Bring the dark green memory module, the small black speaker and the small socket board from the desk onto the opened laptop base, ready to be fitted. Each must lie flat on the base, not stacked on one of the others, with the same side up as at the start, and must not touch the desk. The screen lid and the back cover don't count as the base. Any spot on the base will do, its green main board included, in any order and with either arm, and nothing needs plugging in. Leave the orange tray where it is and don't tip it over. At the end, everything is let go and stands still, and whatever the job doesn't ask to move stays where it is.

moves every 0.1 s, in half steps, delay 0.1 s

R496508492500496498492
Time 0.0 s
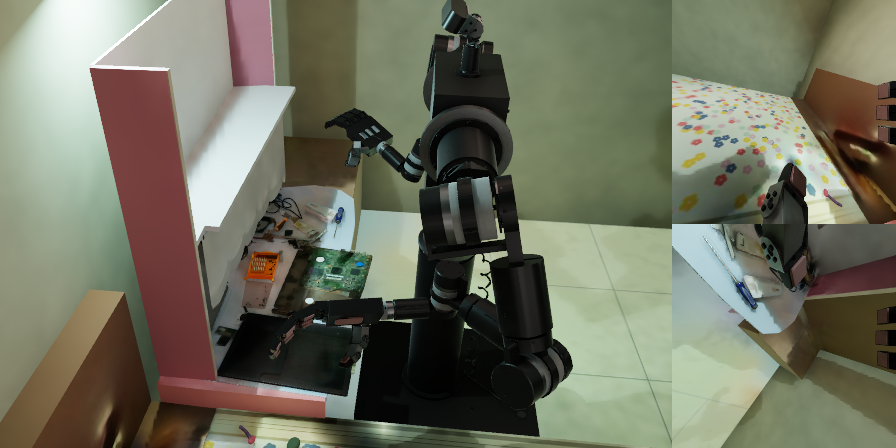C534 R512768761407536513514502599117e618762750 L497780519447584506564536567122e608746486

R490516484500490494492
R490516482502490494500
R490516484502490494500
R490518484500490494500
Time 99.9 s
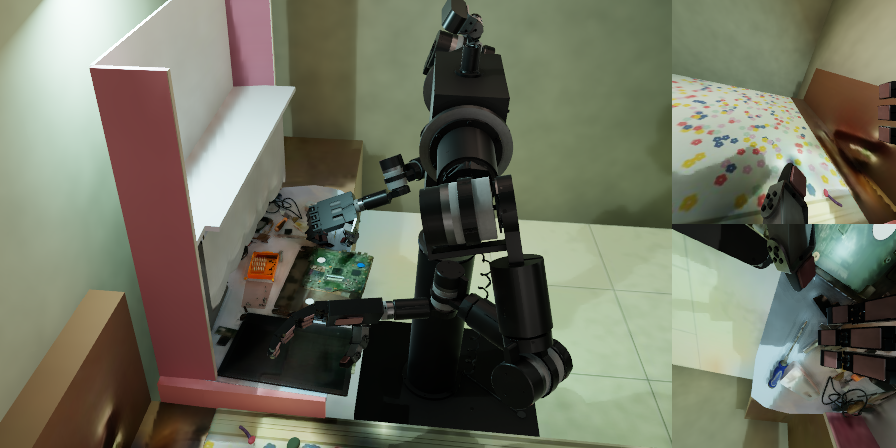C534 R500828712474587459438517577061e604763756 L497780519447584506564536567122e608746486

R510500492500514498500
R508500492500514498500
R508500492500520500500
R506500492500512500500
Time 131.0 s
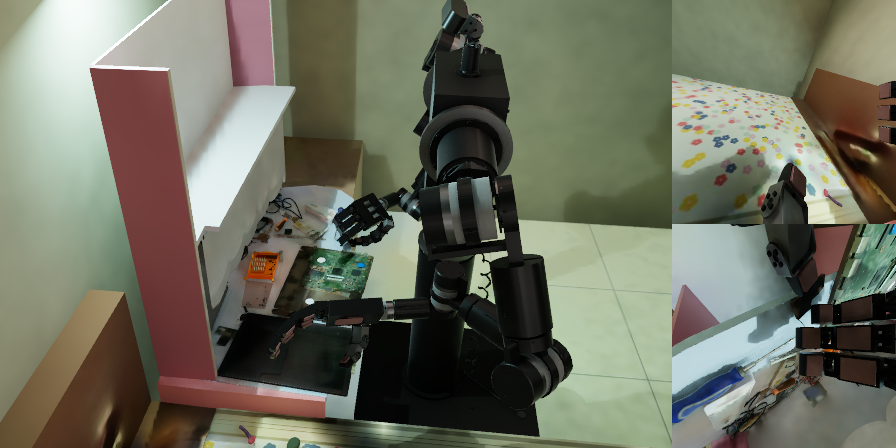C534 R511833714489562422404473491018e603759774 L497780519447584506564536567122e608746486

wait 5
R496492500
R494482502
R492480502500504496500
R490482498500510492500
R490480498502510492500e516484536
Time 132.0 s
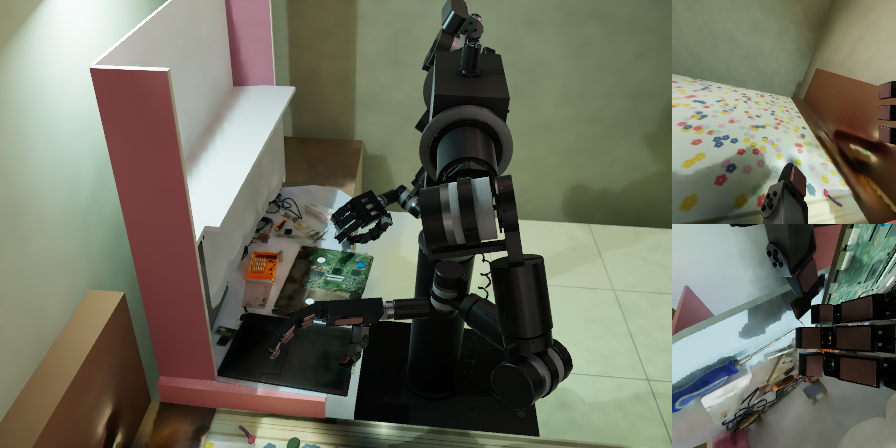C534 R509829714489562422403475494018e605758777 L497780519447584506564536567122e608746486

R490480498502510494500e508482538
R492480496500510492500
R492480496500510492500
R490490488500506496500
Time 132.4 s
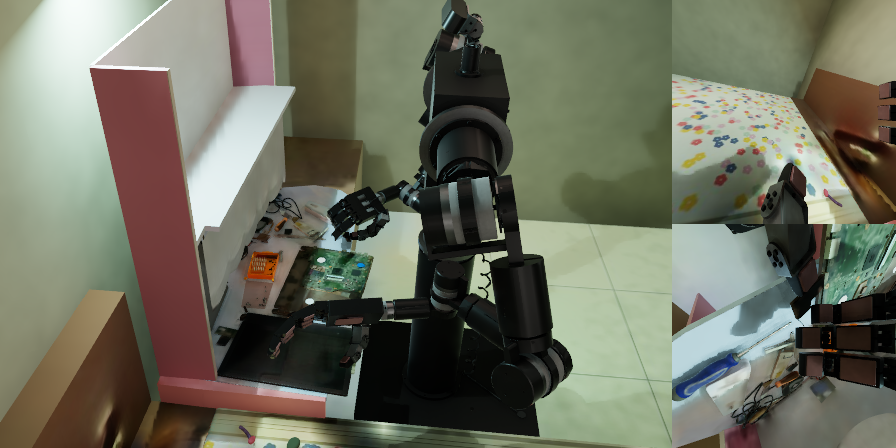C534 R507825713486564424402481502018e608755782 L497780519447584506564536567122e608746486

R488500478500504496500e488502500
R486502476e486502498
R490500478500502498500
R490502478
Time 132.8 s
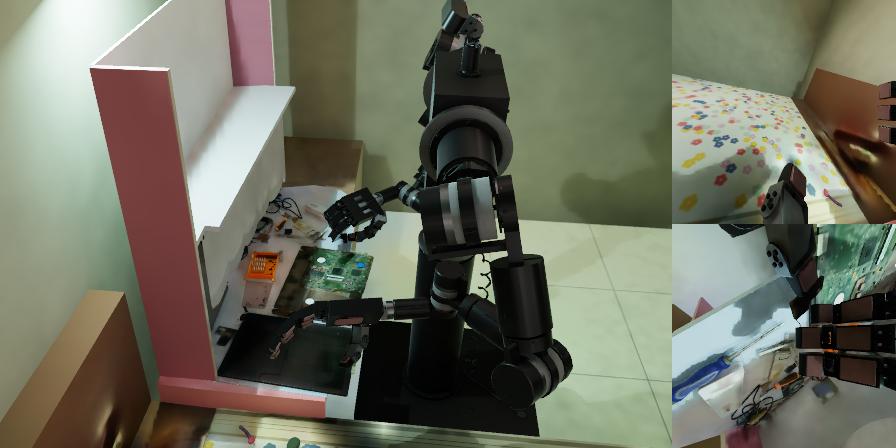C534 R504825710485565425402483505018e607755782 L497780519447584506564536567122e608746486

R490502476500504498500
R488502476500504496500
R490500478e490504492
R490500480500502498500
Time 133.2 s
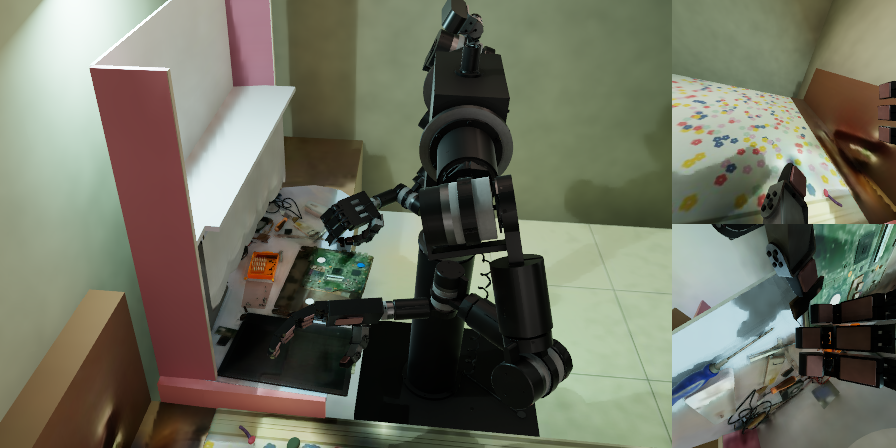C534 R502826705485565426401485507018e607757778 L497780519447584506564536567122e608746486

R488502476500504498500
R488502476500504498500
R490502478
R490500482500502498500
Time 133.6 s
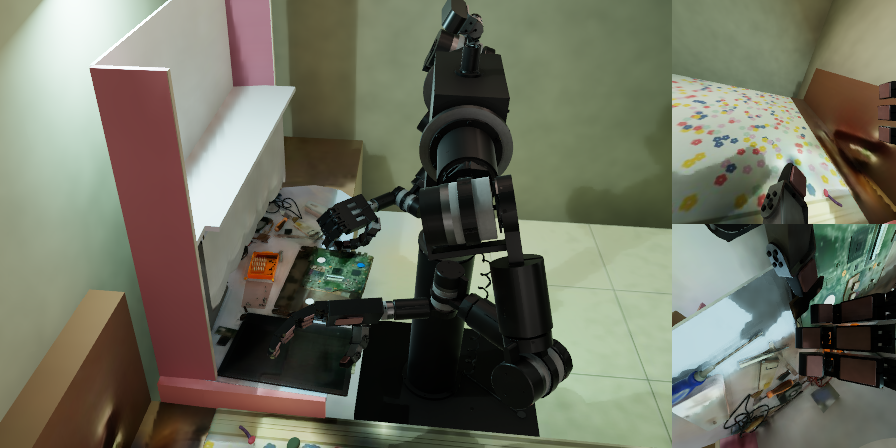C534 R499826700484566426401487509018e605759774 L497780519447584506564536567122e608746486

R492502484
R492500484500502498500
R492502486
R494500486500502498500
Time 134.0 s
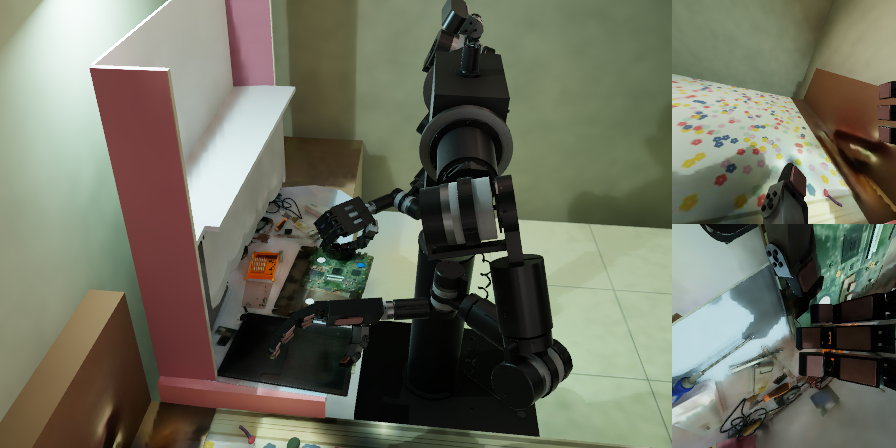C534 R497827697484566427401488511018e604760771 L497780519447584506564536567122e608746486

R494500488
R496500490
R498502492500502500500
R496502492
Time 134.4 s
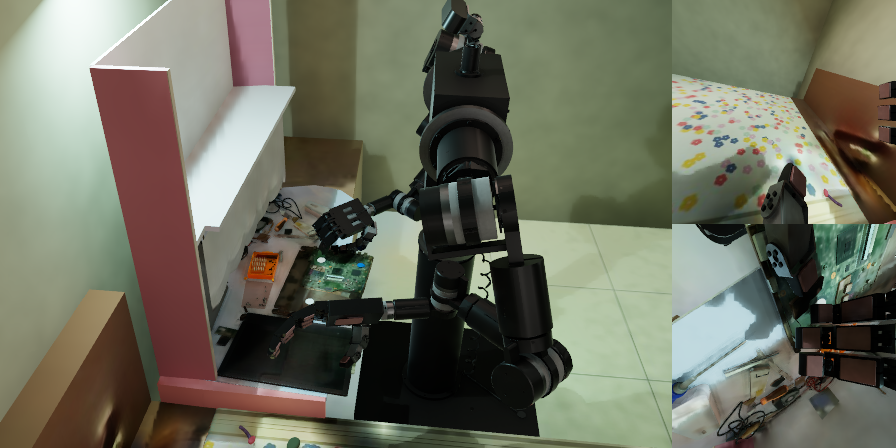C534 R496827694484567427401489512018e604760769 L497780519447584506564536567122e608746486

R496500492
R496500494500502498500
R496500494
R498500494
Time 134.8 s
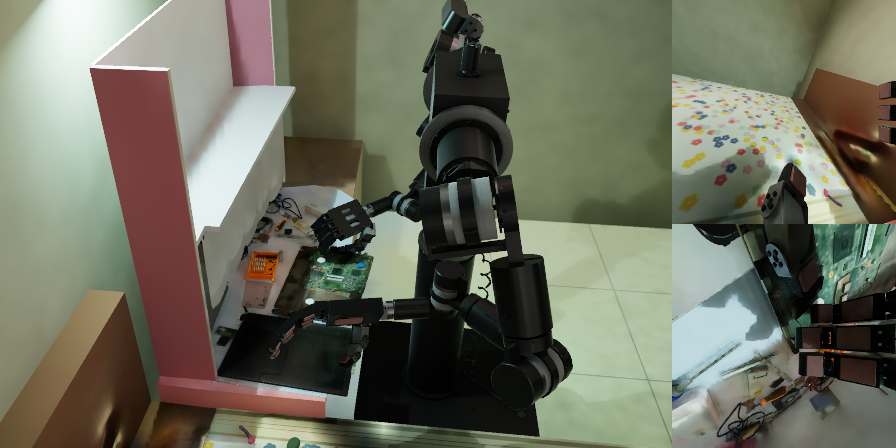C534 R495827693484567427401490513018e604761767 L497780519447584506564536567122e608746486

R498500494
R498500496
R498502496
R498502496
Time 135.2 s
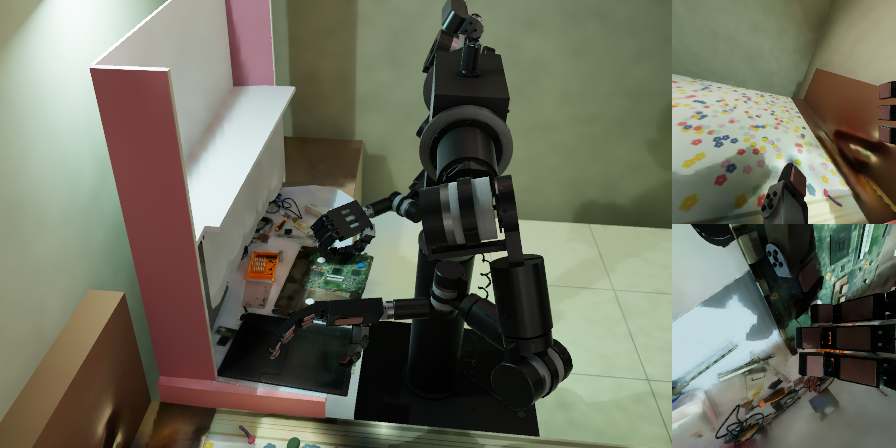C534 R495827692484567427401490513018e604761766 L497780519447584506564536567122e608746486

R498500496500502498500
R498500496
R498500494
R498500496
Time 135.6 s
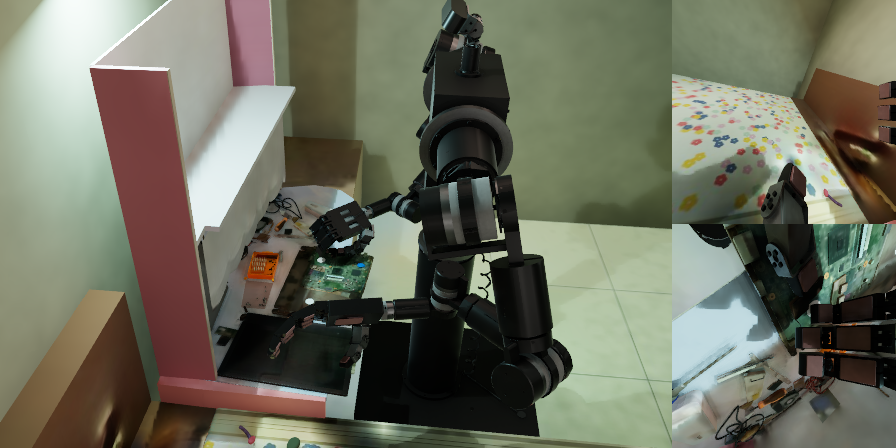C534 R494827691483567427401491514018e604762765 L497780519447584506564536567122e608746486

R498500496
R498500496
R498500496
hold
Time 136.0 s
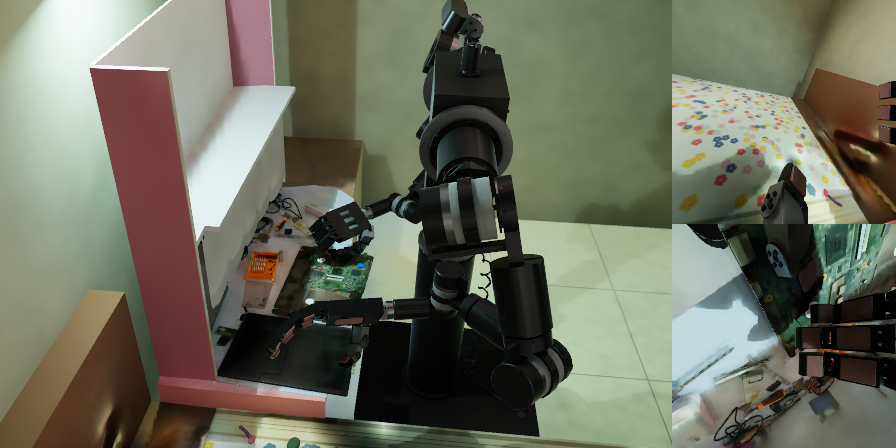C534 R494827690484567427401491514018e603762764 L497780519447584506564536567122e608746486

hold
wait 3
R500502500
R500504500
R500504500
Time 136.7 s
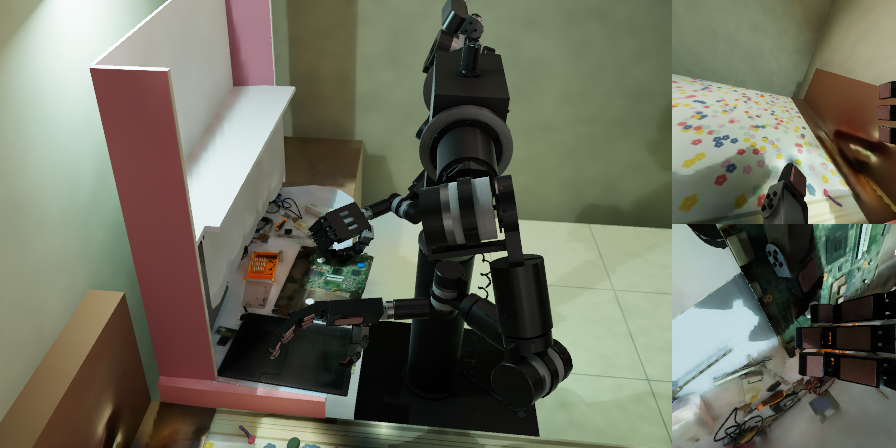C534 R494828690484567428401491514018e603762764 L497780519447584506564536567122e608746486

R500506500
R500506500
hold
R500502498
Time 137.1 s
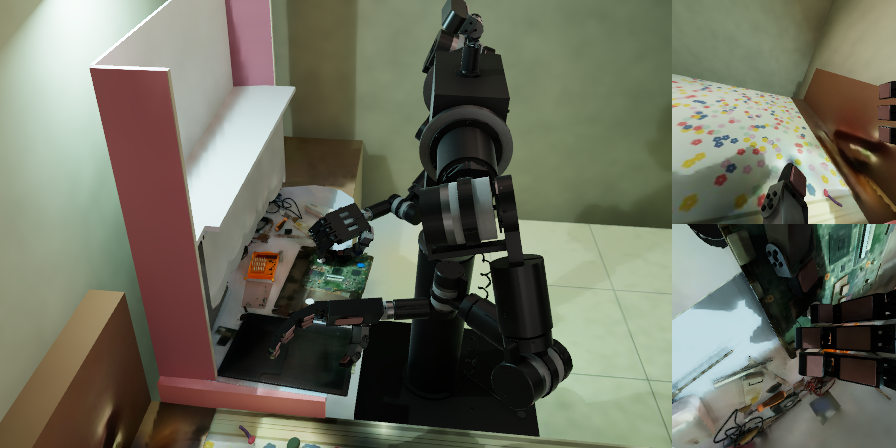C534 R494829690483567428401491514018e603762763 L497780519447584506564536567122e608746486

R500504498
R500504500
R500504500
R500506500
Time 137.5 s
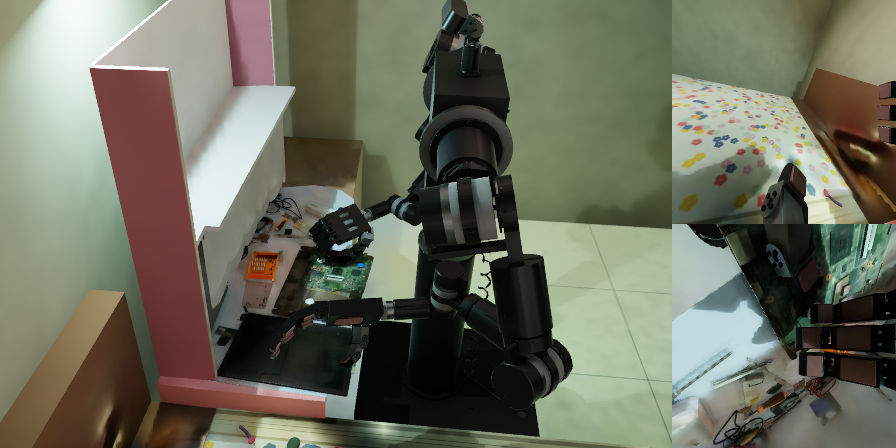C534 R494829690483567428401491514018e602762763 L497780519447584506564536567122e608746486

hold
hold
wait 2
R500498500
R502496500
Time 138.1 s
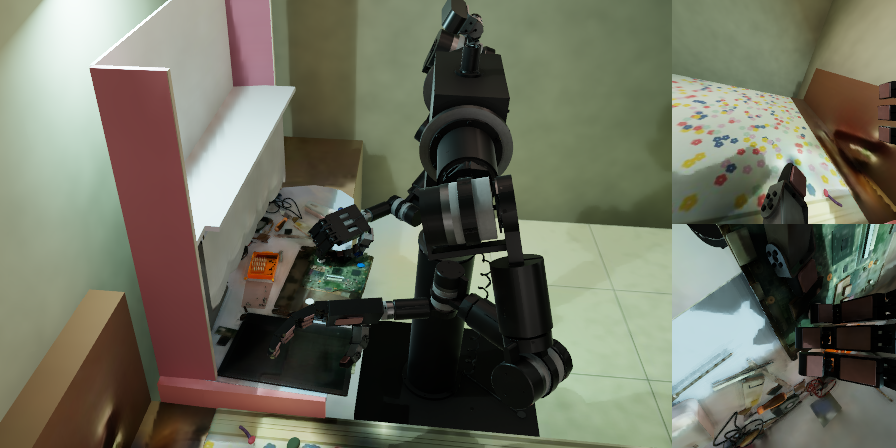C534 R494830690483567427401491514018e602762763 L497780519447584506564536567122e608746486

hold
hold
R500500502500500500511
R500500502500500500511
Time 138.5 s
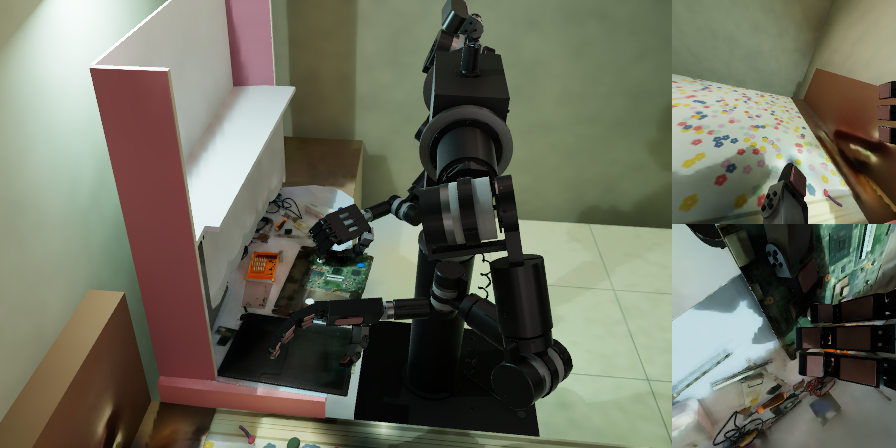C534 R494829689483567427401491514022e602762763 L497780519447584506564536567122e608746486

R500500500500500500511
R502500500500500500509
R506498502500500500512
R508496502500500500510
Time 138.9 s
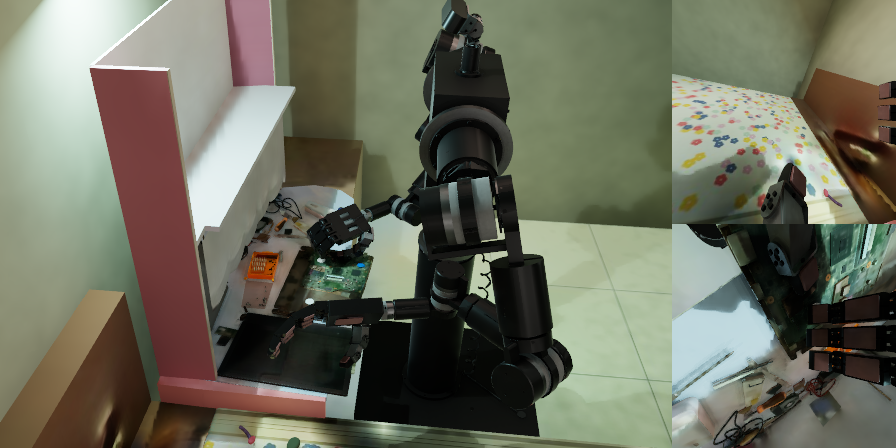C534 R494829690483567427401491514042e603762763 L497780519447584506564536567122e608746486

R508484502500500500505
R506472504
R504468506
R504468506
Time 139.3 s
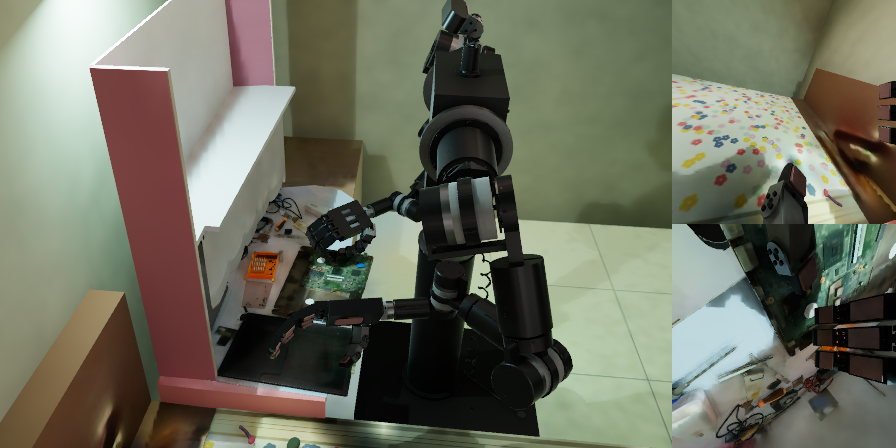C534 R496825690483567427401491514050e605761765 L497780519447584506564536567122e608746486

R504484502
R502498500
Re494498508
Re494498508
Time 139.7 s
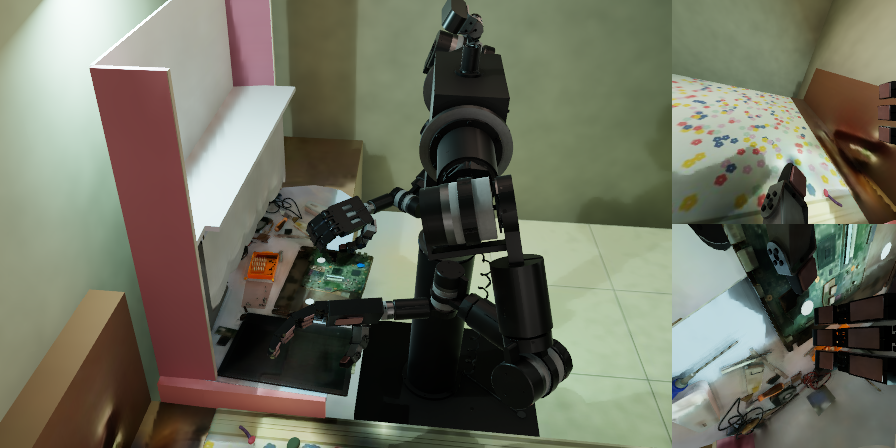C534 R496822691483567427401491514050e607761767 L497780519447584506564536567122e608746486

hold
hold
hold
hold
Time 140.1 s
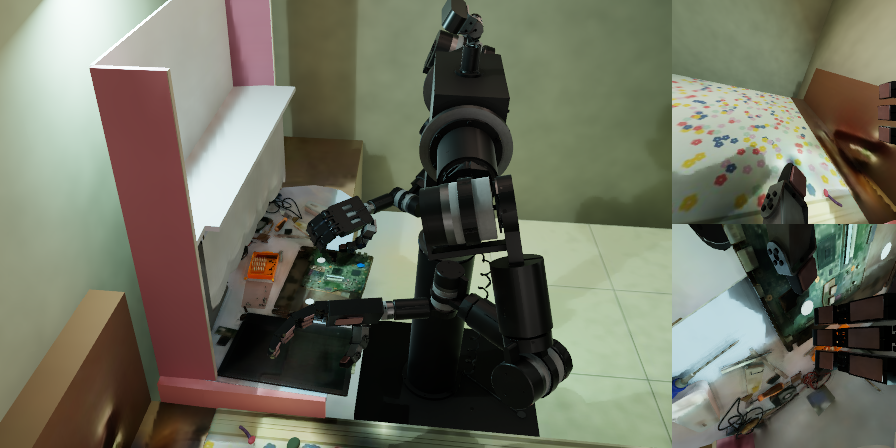C534 R496822691483567427401491514050e607761767 L497780519447584506564536567122e608746486

hold
hold
R502494504500500500509 L496506510502500500491
R506488508500500500509 L490510520506502498491
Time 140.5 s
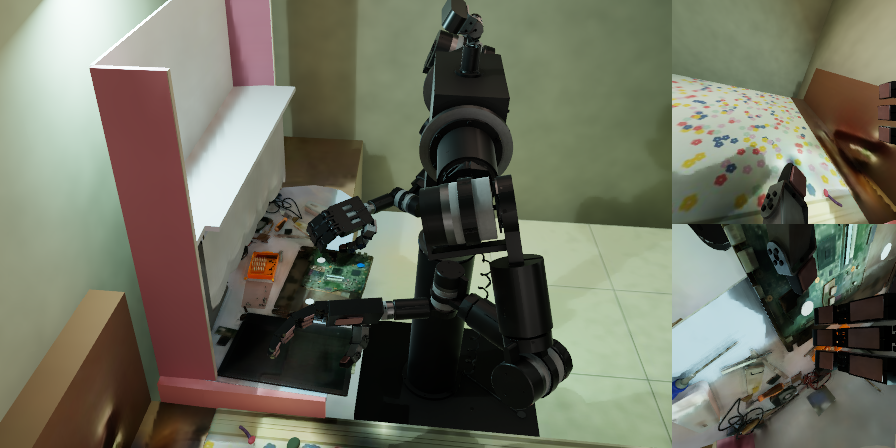C534 R496822691483567427401491514054e607761768 L496780519447584506564536568117e608746486

R508488508 L488512522506502498500
R508488508 L488512520506502498500e506506524
R508486510 L490512522506502498500e510504526
R508488510 L492512520506500498500
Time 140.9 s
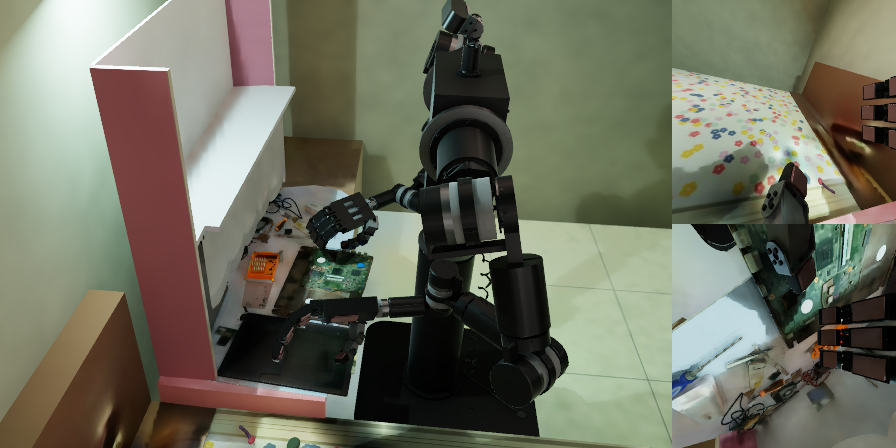C534 R498819692483567427401491514059e609760770 L494783524448585511566532568113e608748490

R508488508 L488512520506502498500
R506488506 L490512518506502498500
R506488508500500500506 L490510520506502498500
R508488510500500500506 L488512522506502498500e504506526
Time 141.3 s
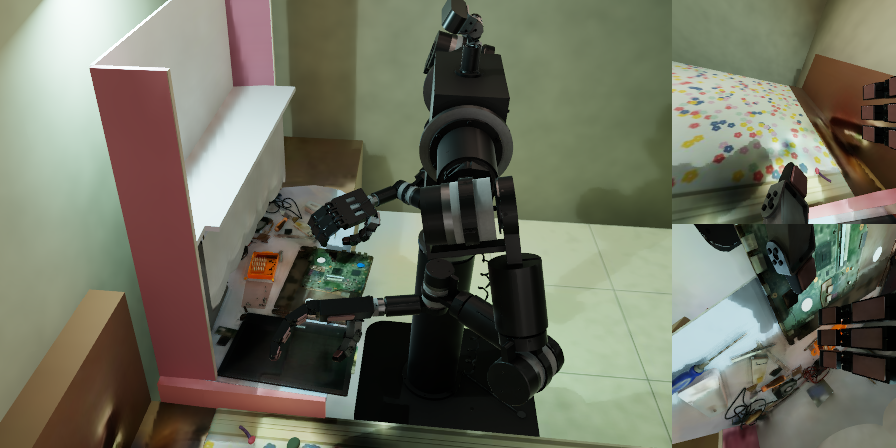C534 R499816694483567427401491514061e611759772 L492785528450585515567528568113e607750493

R508490510 L488512520506502498500e506506528
R508490510 L492512520506500498500
R508490508 L490512522506500498500
R508490508 L488512522506502498500
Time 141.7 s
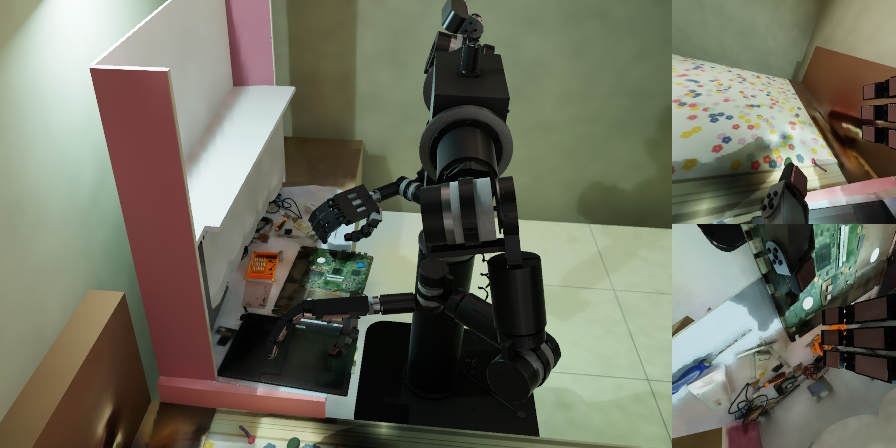C534 R501813696483567427401491514064e613757774 L489788533451585520569523569113e607751498

R508488510 L488512520506502498500
R506488510 L490510520506502498500
R506492510500502500506 L490510520506502498492
R508492510500502500506 L490512520506502498492e498506520
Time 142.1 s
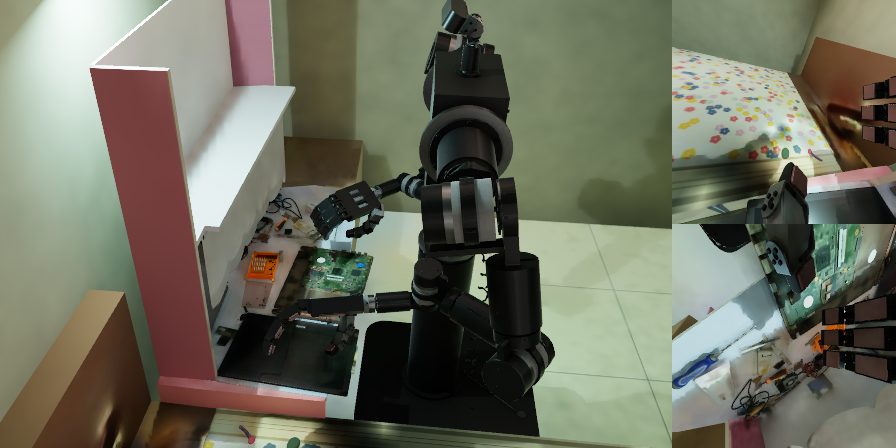C534 R502811698483567427401491514067e616756777 L487791538453585525570519569109e605753500

R510492512e506492516 L488512522506502498500e498506522
R508492512500502500500e506492516 L490512520506500498500
R508492510 L490512520506502498500
R508492512500502500500 L488512522506502498500
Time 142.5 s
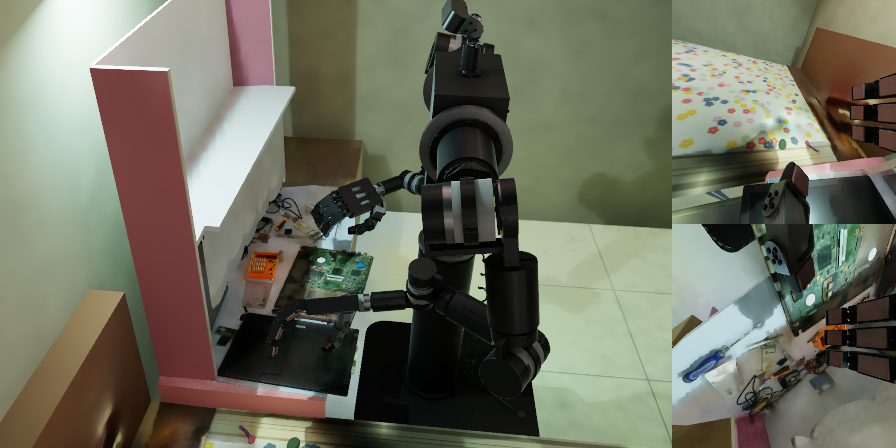C534 R504809701482567428402490516070e618755779 L485793542455584529571515569105e603754504

R508494512 L488512522506502498500
R508494510500502498500 L490510520
R508494512500504500508 L490510518504500498500
R508494514500504500508 L488512522508502498500
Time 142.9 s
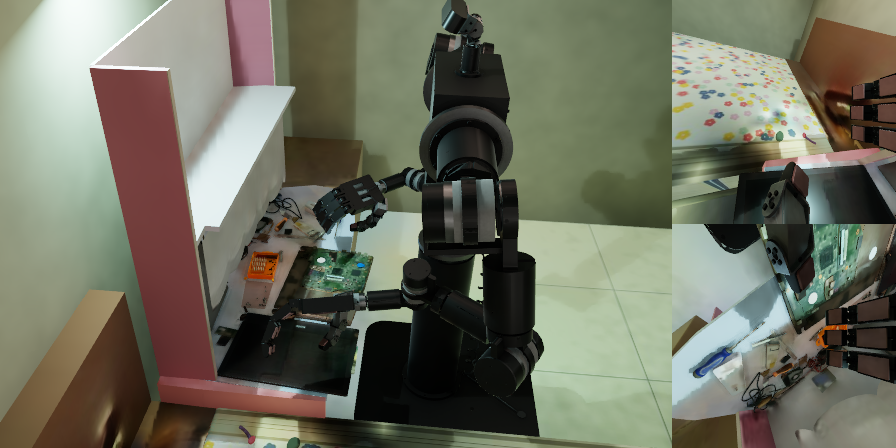C534 R506808703481567428402491517073e621753780 L482796547456584533572511568105e601756506

R510496514 L488512522508502498500
R508496514500504500500 L490512520506502498500
R508496514 L488512522
R510494512 L488512522504502498500
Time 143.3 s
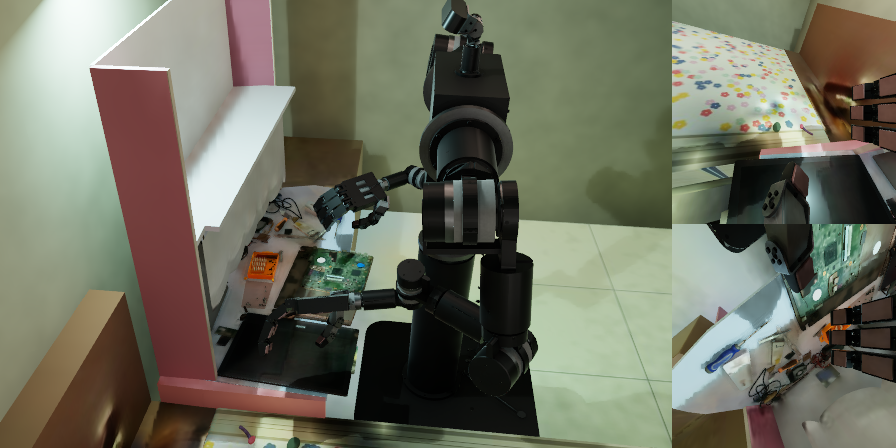C534 R507807706479567429402491520077e624752780 L480799552458582538573506568105e598757508

R508494514500504500500 L490510522508502498500
R508496514 L490510518506502498500
R508496512498502500507 L490512518504502498492
R508494514500502500507 L488512520506500498492
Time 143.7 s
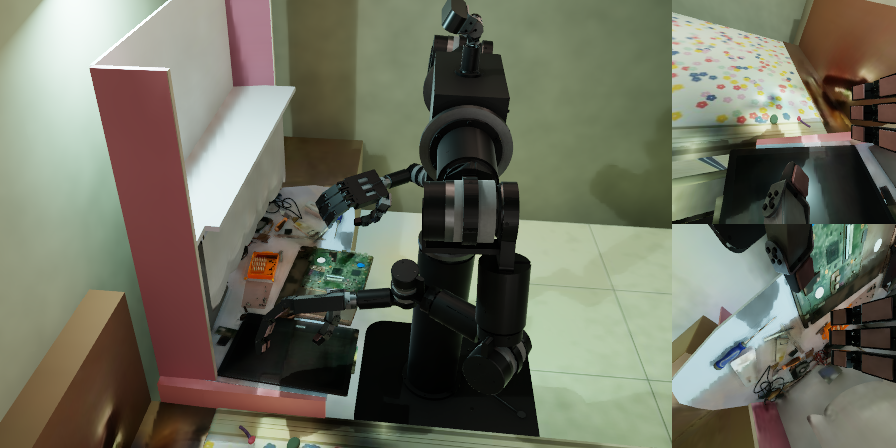C534 R509805709478567429403491522080e627751781 L478801556460581542575502566100e595758510

R508496514500504500500 L488512522506502498500
R508496514 L488510522506502498500
R510494512500502500500 L488512522506502498500
R508494514500504500500 L490512522506502498500
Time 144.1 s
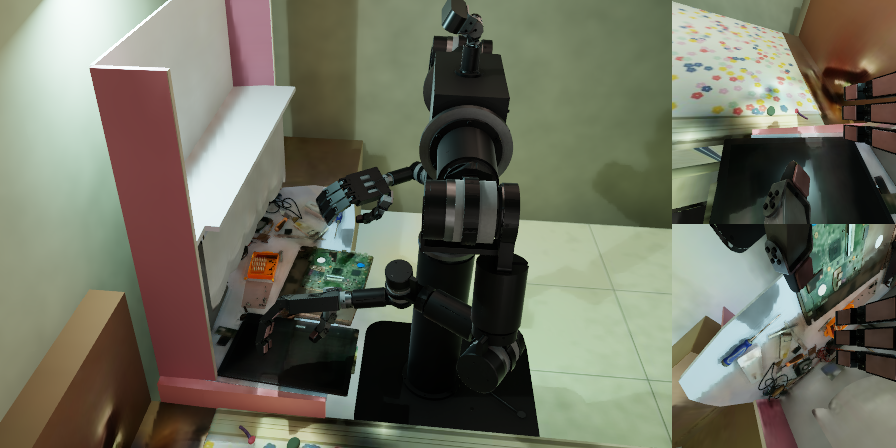C534 R511804712476567429403491524084e630749782 L475804561462580546575498566096e592759512

R508496514 L490512520506502498500
R508496512 L490510520506502498500
R508496512500504500507 L490510520506502498500
R508496514500504500507 L488512522506502498500
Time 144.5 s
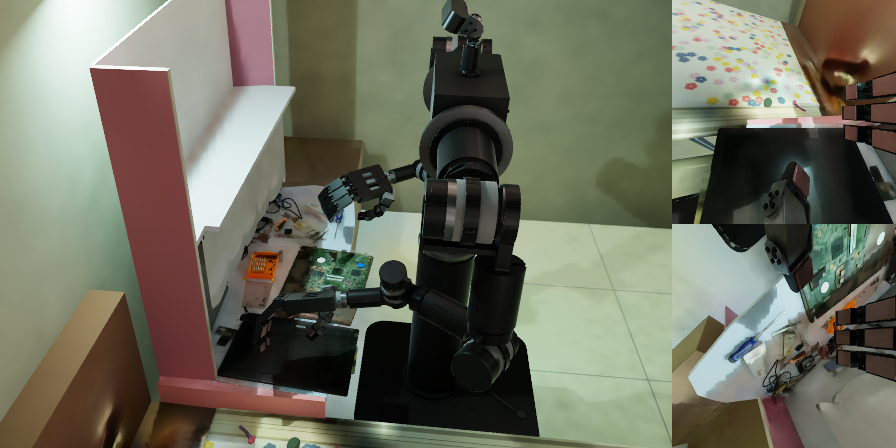C534 R513803715474567430404490526086e633748782 L473807565464578551576494564096e590760514

R510496514e510490510 L488512520506500498500
R508494514500504500500 L488512522506502498500
R508494514 L488512522504502498500
R510496512e510490510 L490510522506502500500
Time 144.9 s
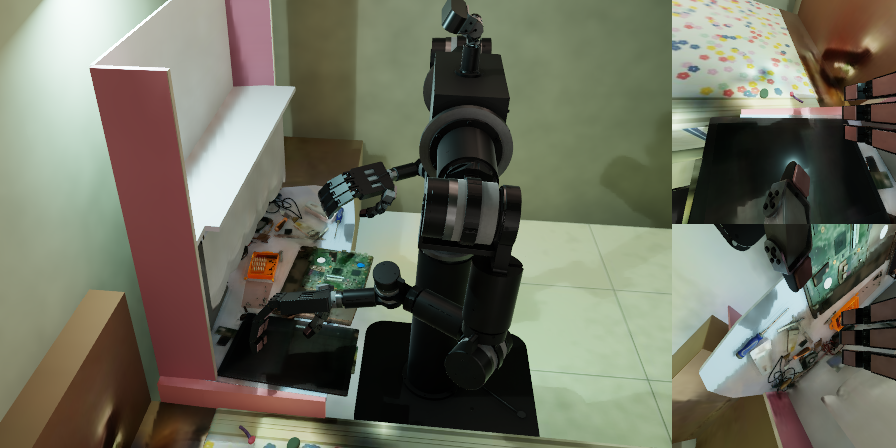C534 R514802718473567431405490529090e636746783 L470810570466576555577489563096e586761516

R508496514500504500500 L490510522506502500500
R508496514 L490512518504502498500
R510496512500502498507 L488510518506502498493
R508494514500502498507 L484510518506502498493
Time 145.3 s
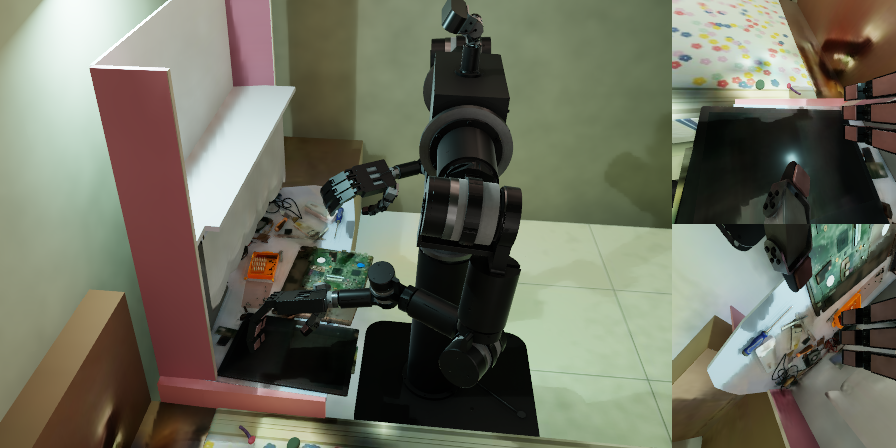C534 R516801721471567431405491531093e638744783 L468812575467574559578486561092e583762518

R508494514500504500500 L484512520506502498500
R510496514 L484510520506500498500
R510496514500502500500e508490510 L484510520504502498500
R508494514500504500500 L486510520506502498500
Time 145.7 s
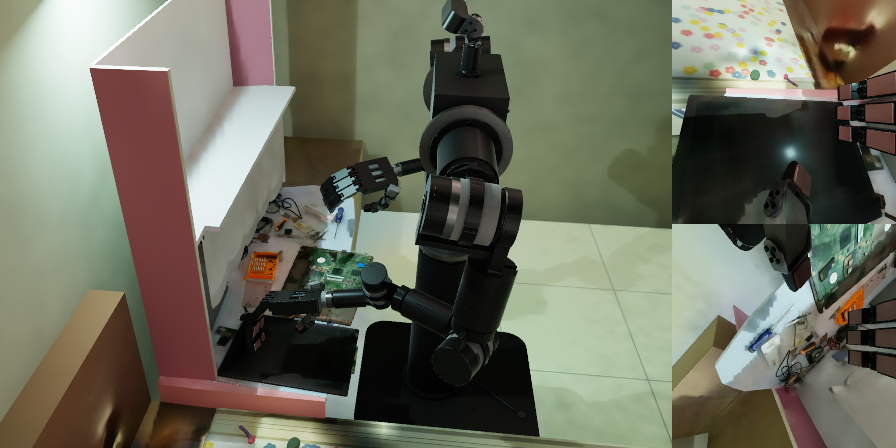C534 R518800724470567432406491533097e641742784 L465815579469572562578482559088e580763520

R508494514 L486510518506502498500
R508496512 L488510516
R508496512500504500507 L484508514
R508496514500504500507 L480508514
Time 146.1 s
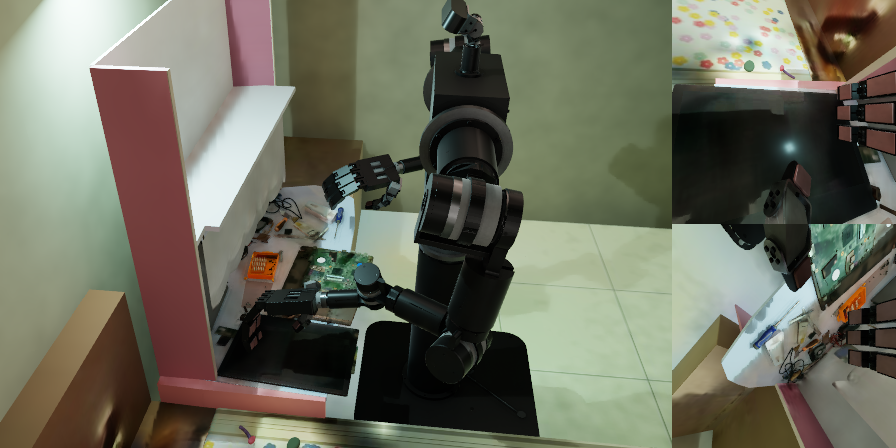C534 R520798727468567433407491534100e643740785 L462817583471570565579479558088e576763522

R508496512 L478508514
R508496514500504500500 L478508516
R510494514 L478508516
R510494514500502500500 L480508516
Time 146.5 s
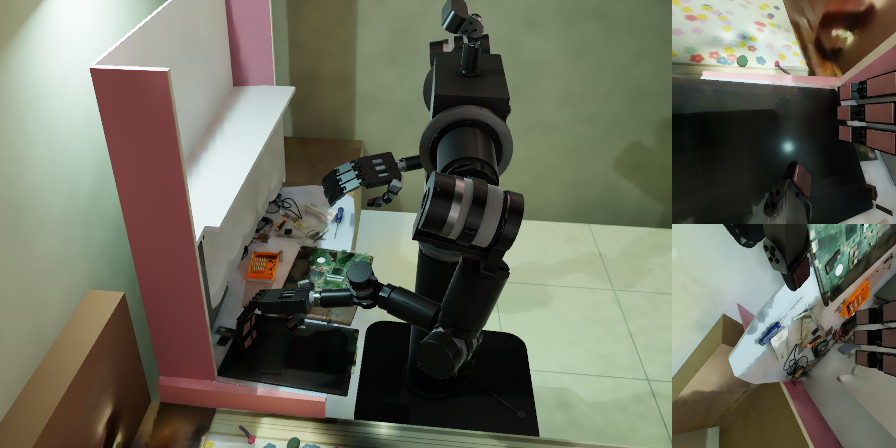C534 R521797730467567434408491537104e646738785 L457819586471570565579479558088e571763526

R508496514500504500500 L480508516
R506496512 L482506512
R508496512500502500507 L480504510
R508496514500502500507 L478506512
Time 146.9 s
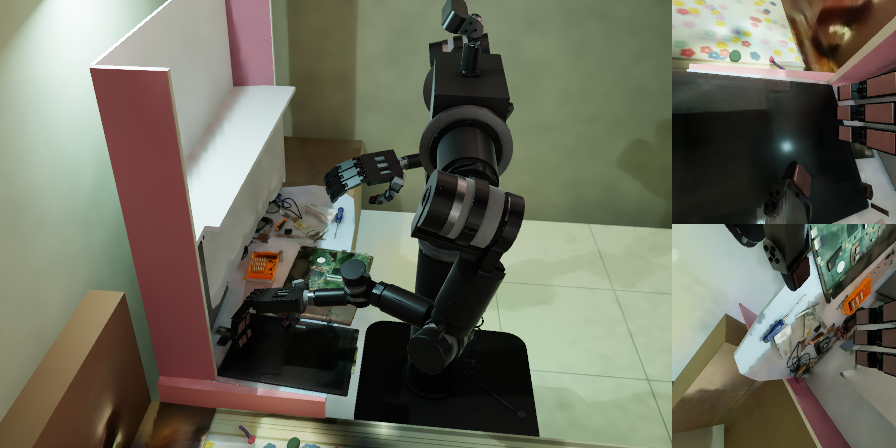C534 R523796733465567434408491539106e648736786 L453821589471570565579479558088e567763529

R508496512500504500500 L476506514
R508494514 L476506514
R510494514500502498500e506488510 L476506514
R508496514500504500500 L476504512
